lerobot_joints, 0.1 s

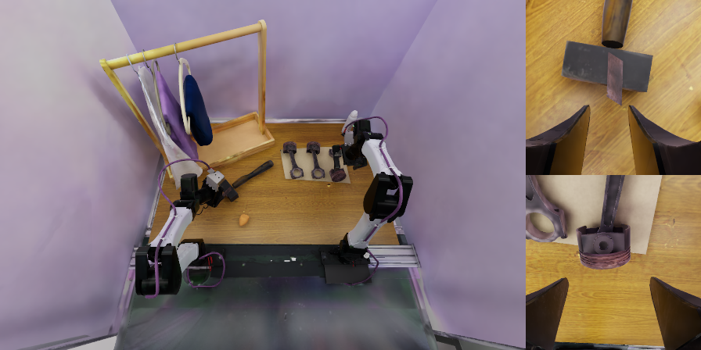R joints -7 104 86 -55 -3 -11, 373 -344 118, 29 3 -96, 8 -100 0, 86. L joints 0 61 25 -10 32 27, 262 233 75, 60 -52 -61, -65 -76 1, 40. Camera -143 40 976, 49 0 -87, -1 -100 0
{"right_j1.pos": -6.7, "right_j2.pos": 103.9, "right_j3.pos": 86.4, "right_j4.pos": -55.2, "right_j5.pos": -3.2, "right_j6.pos": -10.6, "right_grip.pos": 100, "left_j1.pos": 0.4, "left_j2.pos": 60.5, "left_j3.pos": 25.4, "left_j4.pos": -10.1, "left_j5.pos": 31.8, "left_j6.pos": 27.5, "left_grip.pos": 47}

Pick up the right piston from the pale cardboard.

{"right_j1.pos": -5.8, "right_j2.pos": 104.2, "right_j3.pos": 84.7, "right_j4.pos": -53.3, "right_j5.pos": -3.4, "right_j6.pos": -11.6, "right_grip.pos": 100, "left_j1.pos": 0.4, "left_j2.pos": 60.9, "left_j3.pos": 23.9, "left_j4.pos": -6.9, "left_j5.pos": 33.5, "left_j6.pos": 27.8, "left_grip.pos": 47}
